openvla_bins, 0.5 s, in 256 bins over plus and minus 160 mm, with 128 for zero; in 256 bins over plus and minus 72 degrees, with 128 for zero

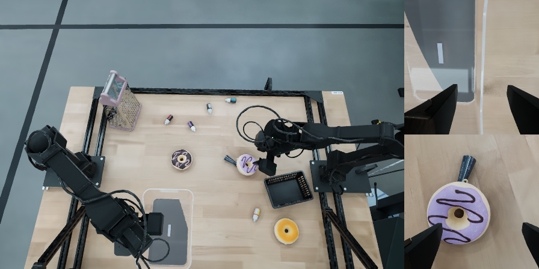R 205 73 1018, -52 30 80, 26 -84 48, 73. L -199 282 847, 7 41 91, -100 0 8, 42. Camera 1034, 0 -41 -91

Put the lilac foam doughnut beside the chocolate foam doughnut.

122 136 146 128 129 128 147 128 128 128 128 128 128 137
